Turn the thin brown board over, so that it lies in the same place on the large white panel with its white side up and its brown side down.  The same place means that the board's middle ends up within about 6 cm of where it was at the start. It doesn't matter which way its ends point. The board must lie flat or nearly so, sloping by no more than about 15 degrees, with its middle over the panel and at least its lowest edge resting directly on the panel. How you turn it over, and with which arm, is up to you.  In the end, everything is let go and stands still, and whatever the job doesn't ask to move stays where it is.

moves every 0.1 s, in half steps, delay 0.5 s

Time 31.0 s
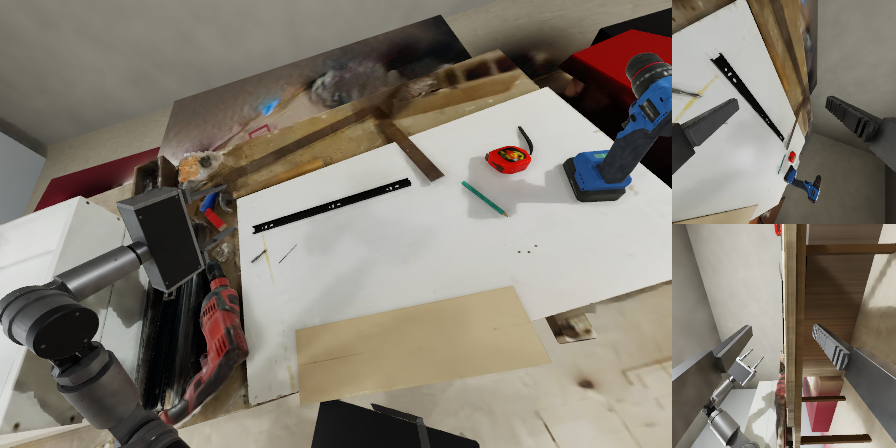C558 R502647232490499599499600500065e560612119 L410605328525557578511418556092e392617228

L502506498
L500506498
L500504498
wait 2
R500500510
R501500522500498500500
R500500527
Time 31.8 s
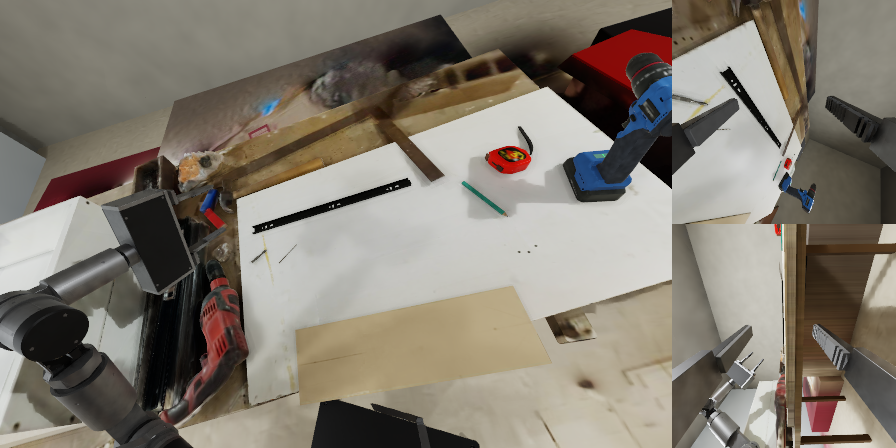C558 R502647232490499599499600500065e560612119 L410605328525558578511418557092e392617228

R500500527500498500500
R501500524
R501500524500496500500
R500500527
R500500527
R500500527500498500485
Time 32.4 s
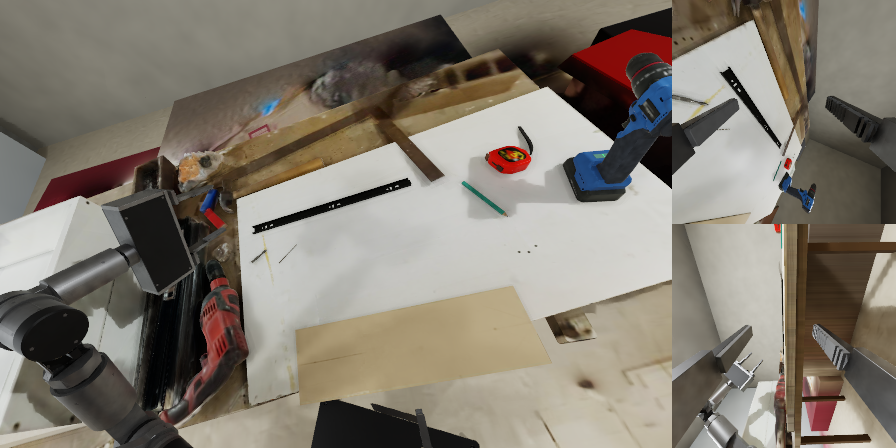C558 R502647237488500599499600500065e560614122 L410605328525558578511418557092e392617228

R500500527500496500485
R502498526500498500477
R501500524500498500484
R499500515500498500492
R499500515500500500484
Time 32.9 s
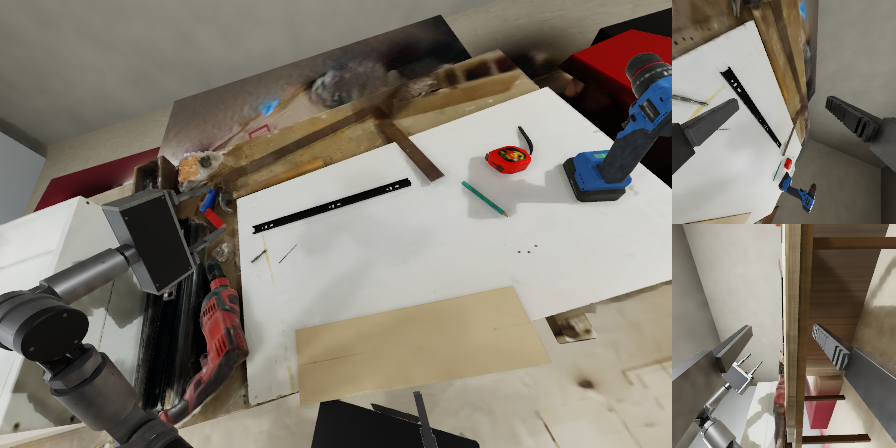C558 R502647244486500599499600500057e561616126 L410605328525558578511418557092e392617228

R500500516500500500484
R502498516500498500493
R502500508500498500482
R500500502500500500482
R500500500500500500491
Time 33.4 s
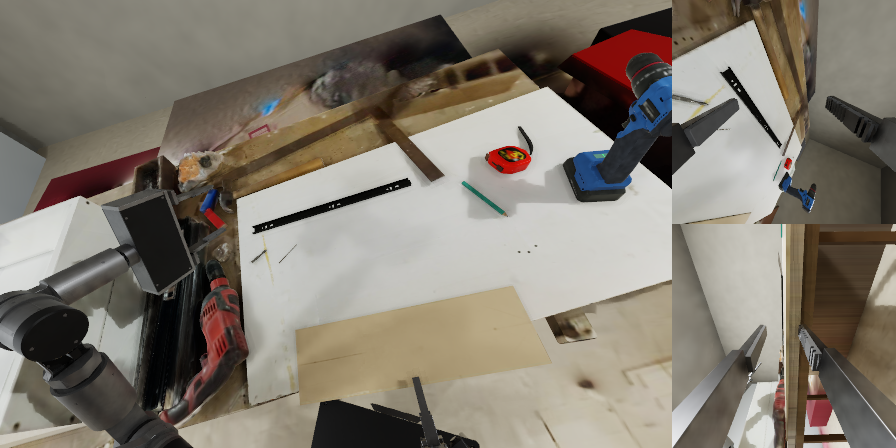C558 R502647250484500599499600500022e562617129 L410605328525558578511418557092e392617228

hold
hold
hold
R500488502
R499476504
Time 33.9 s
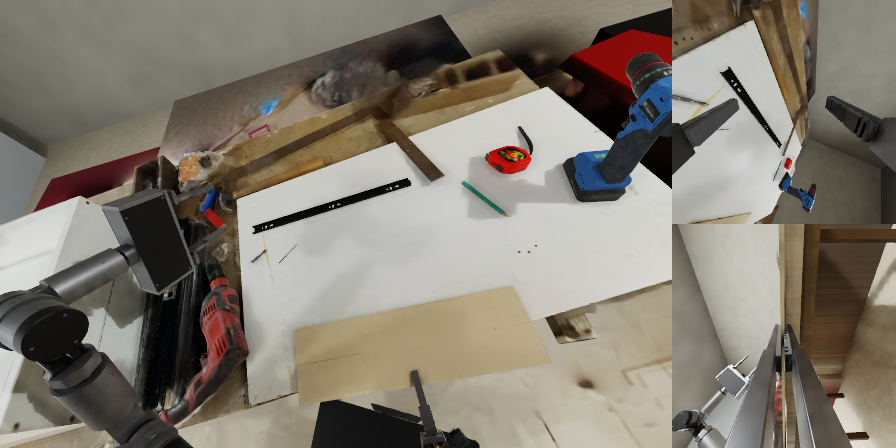C558 R502648251483501599499600499003e562618130 L410605328525558578511418557092e392617228

R499474504
R499472504
R501472504
R501474504
R500486502
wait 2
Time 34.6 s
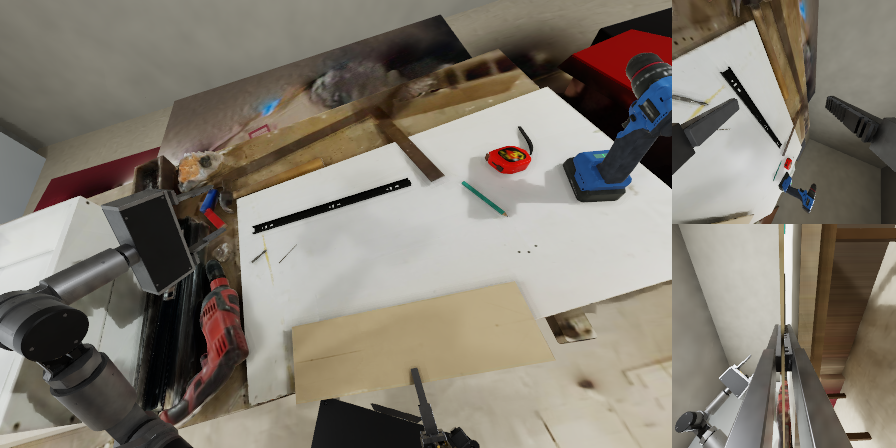C558 R502642253483500599499600499003e562617129 L410605328525558578511418557092e392617228

hold
hold
R495488505503498495498e498502502
R486458522512494483498e500504510
R478418538523490466498e505508521
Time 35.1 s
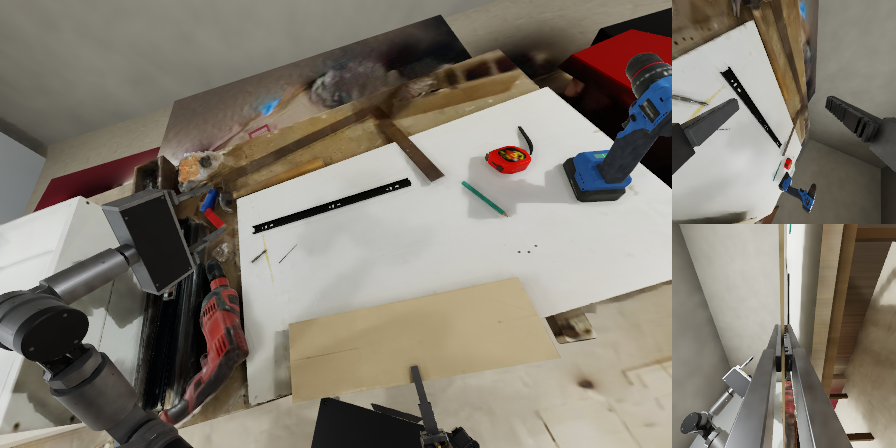C558 R502639253483500599499600499003e562617128 L410605328525558578511418557092e392617228

R475382551534486449498e507512531
R476360555542488433498e511514539
R485350553549494417498e513514546
R500344547553504410498e513514550
R522354544552516402498e514512552
R544356541551526400498e514510554
R565362534548536405498e514508552
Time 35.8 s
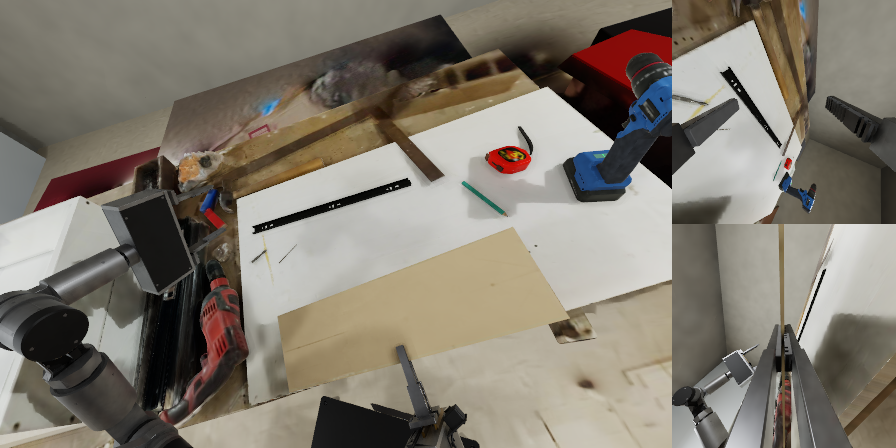C558 R496611264469483594543586529003e563619135 L410605328525558578511418557092e392617228

R580376527541542417498e511506549
R591390520535546427498e515504546
R588398509529544440498e511502539
R570428501519534459498e506502527
R545454498511522477498e504500518
